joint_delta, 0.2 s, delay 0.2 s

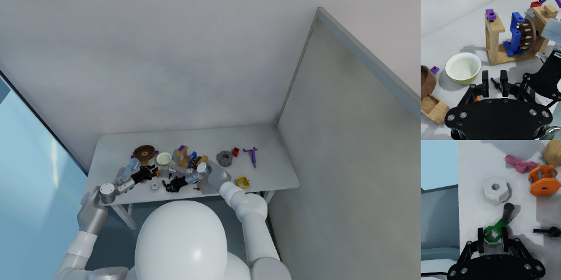R joints 69 -1 -98 -30 59 4 53, 510 149 19, -4 81 -58, 100 -1 -9, 25. L joints -20 49 21 -91 -42 18 -33, 556 214 151, 69 -66 -29, -69 -73 1, 15. Camera -57 -51 1142, 63 -3 -78, -3 -100 1

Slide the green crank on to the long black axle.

R504503501493501505499475 L500500500500500500500499
